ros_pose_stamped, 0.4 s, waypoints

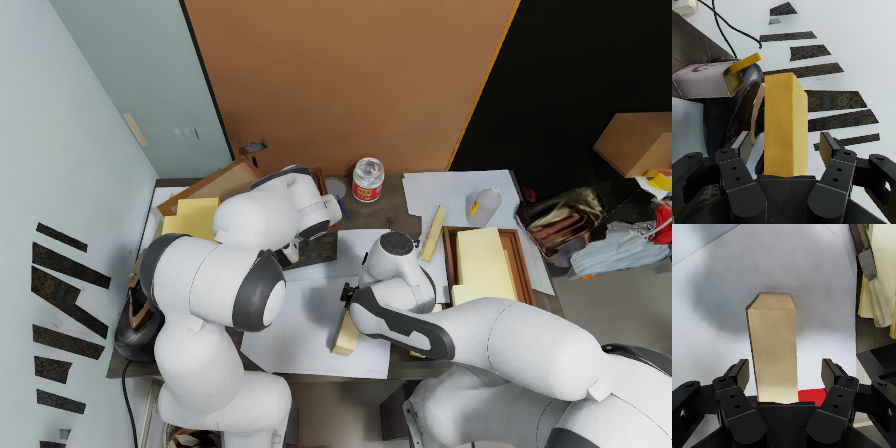R 226 -48 166, -11 15 -98, -36 -93 -11, 67. L 354 313 248, -34 91 -23, 0 24 97, 62. Camera -95 49 1165, 51 -3 -86, -4 -100 1
right_pose: {position: {x: 0.2255, y: -0.0484, z: 0.1662}, orientation: {x: -0.979, y: 0.179, z: 0.066, w: 0.066}}
right_gripper: {position: 0.0665}
left_pose: {position: {x: 0.3540, y: 0.3129, z: 0.2479}, orientation: {x: 0.106, y: -0.776, z: -0.607, w: 0.133}}
left_gripper: {position: 0.0625}

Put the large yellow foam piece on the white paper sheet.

right_pose: {position: {x: 0.2149, y: -0.0374, z: 0.1505}, orientation: {x: -0.982, y: 0.158, z: 0.073, w: 0.074}}
right_gripper: {position: 0.0800}
left_pose: {position: {x: 0.3538, y: 0.3130, z: 0.2479}, orientation: {x: 0.106, y: -0.776, z: -0.607, w: 0.133}}
